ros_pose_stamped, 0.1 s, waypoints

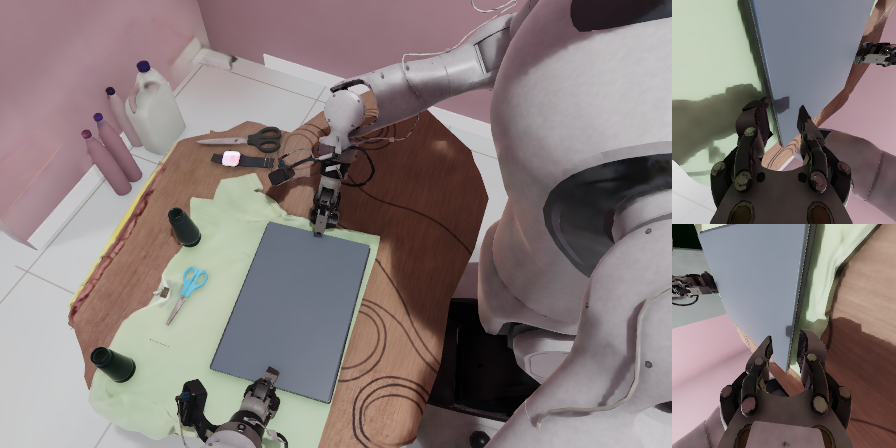R 357 -86 46, 10 70 -71, 3 -71 -70, 35. L 385 241 43, -2 -71 -70, -15 -69 71, 35. Camera 235 397 905, 9 -50 -86, -98 -18 0
right_pose: {position: {x: 0.3571, y: -0.0861, z: 0.0457}, orientation: {x: -0.924, y: 0.006, z: -0.050, w: 0.379}}
right_gripper: {position: 0.0350}
left_pose: {position: {x: 0.3851, y: 0.2413, z: 0.0435}, orientation: {x: 0.919, y: -0.074, z: 0.018, w: 0.387}}
left_gripper: {position: 0.0345}

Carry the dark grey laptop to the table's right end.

right_pose: {position: {x: 0.3561, y: -0.0827, z: 0.0425}, orientation: {x: -0.926, y: 0.008, z: -0.052, w: 0.375}}
right_gripper: {position: 0.0344}
left_pose: {position: {x: 0.3857, y: 0.2406, z: 0.0400}, orientation: {x: 0.920, y: -0.071, z: 0.020, w: 0.385}}
left_gripper: {position: 0.0342}
